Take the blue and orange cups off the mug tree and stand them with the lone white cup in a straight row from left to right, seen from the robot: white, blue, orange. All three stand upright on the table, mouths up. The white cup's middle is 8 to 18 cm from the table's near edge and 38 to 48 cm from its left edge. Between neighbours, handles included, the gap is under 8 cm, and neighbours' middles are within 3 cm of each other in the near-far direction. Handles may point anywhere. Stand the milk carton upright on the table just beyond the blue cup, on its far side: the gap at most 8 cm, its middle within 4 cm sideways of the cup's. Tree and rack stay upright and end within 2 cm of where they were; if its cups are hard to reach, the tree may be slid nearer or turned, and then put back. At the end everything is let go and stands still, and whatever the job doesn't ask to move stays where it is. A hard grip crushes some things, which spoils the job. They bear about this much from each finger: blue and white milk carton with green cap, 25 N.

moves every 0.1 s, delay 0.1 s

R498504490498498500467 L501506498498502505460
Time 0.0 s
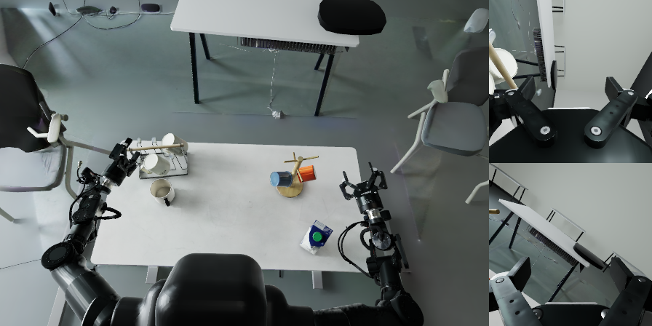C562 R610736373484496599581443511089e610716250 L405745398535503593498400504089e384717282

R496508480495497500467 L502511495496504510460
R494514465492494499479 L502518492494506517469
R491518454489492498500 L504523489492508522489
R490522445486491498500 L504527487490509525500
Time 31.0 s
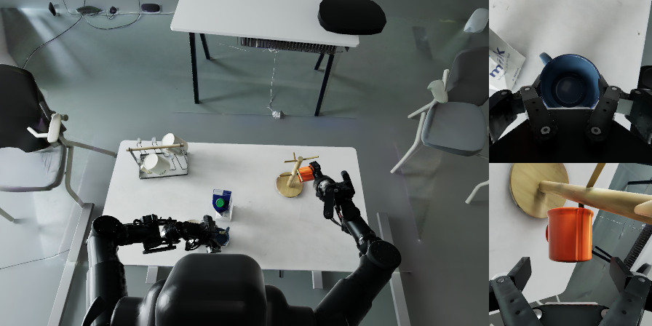C562 R582778381496576565466438571088e599705283 L489810323557581514524500403067e407717301

L500500500500500500490
hold
hold
hold
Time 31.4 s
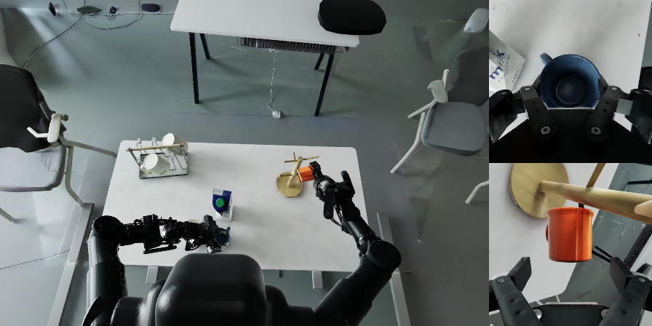C562 R582778381496576565466438571088e599705283 L489810323557581514524500403067e407717301

hold
R499506505 L499500500500500500523
R499512510 L499500500500500500523
R498518514 L496493499500500500520
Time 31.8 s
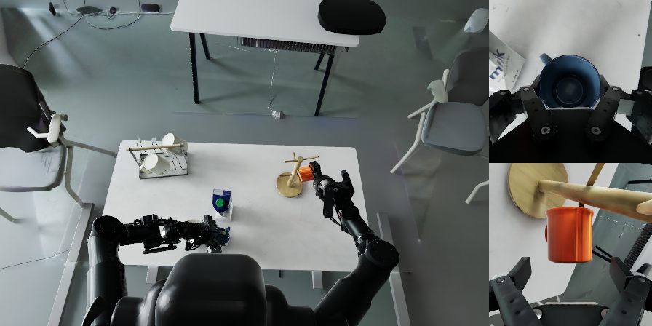C562 R582779383496576565467438571088e597706284 L489810323557581514524500403076e407717301

R499521516 L492486498500500500505
R499519514 L489479499
R499516512 L487475500
R499511509 L490479500
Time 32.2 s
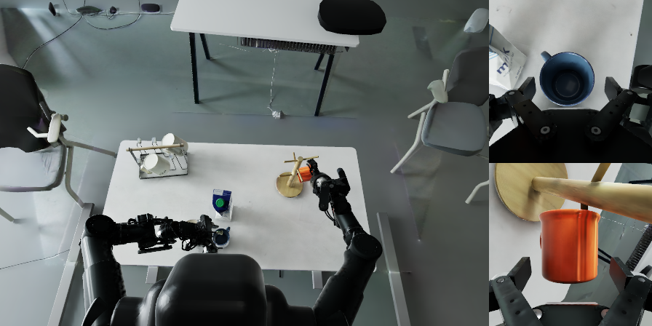C562 R582787389496576565467438571088e590711289 L486804321557581514523500403088e403714301

R499508506 L492484501
R500504503 L496492501
L499497502
L500499500
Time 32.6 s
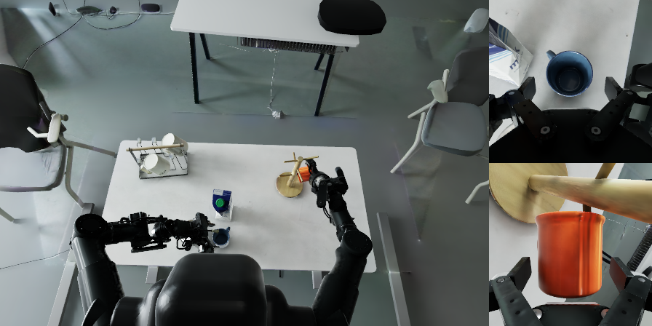C562 R582789391496576565467438571088e585713292 L483799321557581514524500403088e399710300

hold
R500500500500500500460
R500500500500500500460
R500500500500500500460
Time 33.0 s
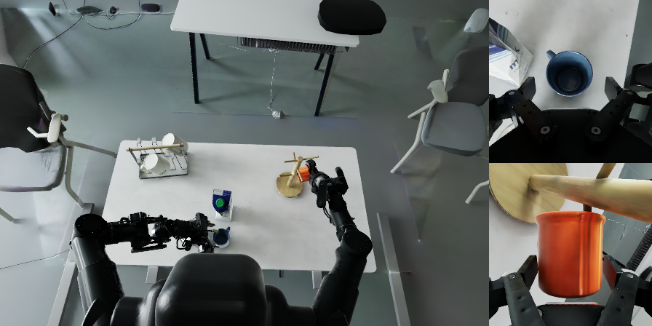C562 R582789391496576565466438571071e585713292 L483799321557581514524500403088e399709300

R500500500500500500460
R500500500500500500460
R500500500500500500460
hold
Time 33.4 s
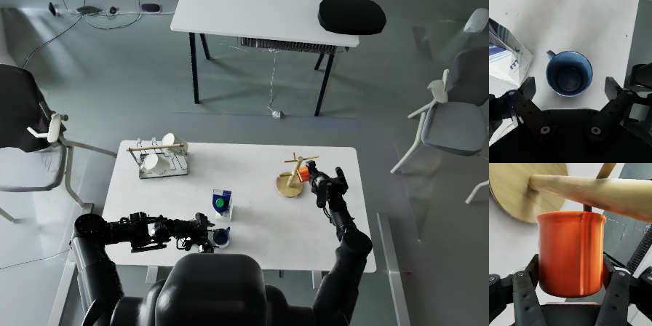C562 R582789391496576565466438571066e586712292 L483799321557581514524500403088e399709300

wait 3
R506491500 L502497500500500498500
R512481501 L504494500501500496500
R524474503 L506491499501501494500
R531473504 L508489498501501492500
R536474498500501502490 L510485498502501489500
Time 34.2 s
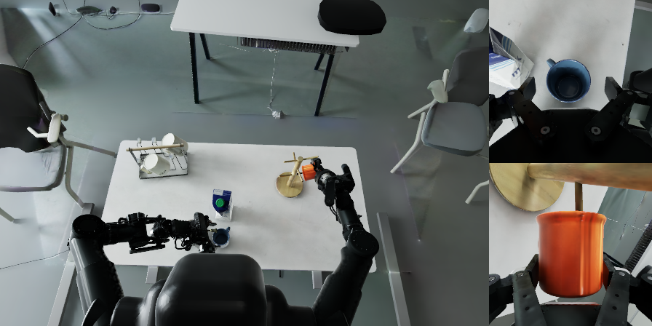C562 R587783391496577564466439571066e589709291 L486796321563576515523500403088e397709299

R537474493500501504490 L511483497503501488500
R524480478499500509490 L512480498503501487500
R511485465498500515490 L514478498503501485500
R487495454497497519490 L514477500503501485500
